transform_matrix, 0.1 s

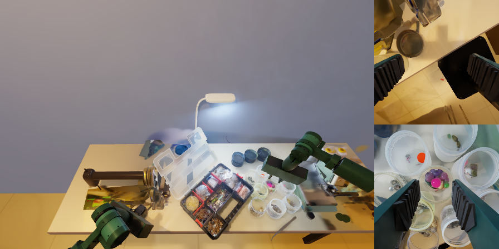R 481 -407 120, 22 -12 -97, -47 -88 0, 38. L 287 189 117, 22 -13 -97, -50 -86 0, 80. Base. Camera 58 -1 899, 71 1 -71, 1 -100 -1
right matrix: 0.855 -0.468 0.223 0.481 -0.453 -0.884 -0.119 -0.407 0.253 0.001 -0.967 0.120; gripper: 0.038
left matrix: 0.836 -0.504 0.216 0.287 -0.488 -0.864 -0.128 0.189 0.252 0.002 -0.968 0.117; gripper: 0.080
base: 0.000 0.000 0.000

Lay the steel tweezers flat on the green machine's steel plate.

right matrix: 0.877 -0.430 0.214 0.480 -0.412 -0.903 -0.122 -0.409 0.245 0.019 -0.969 0.119
left matrix: 0.836 -0.505 0.216 0.287 -0.488 -0.863 -0.128 0.189 0.252 0.002 -0.968 0.117
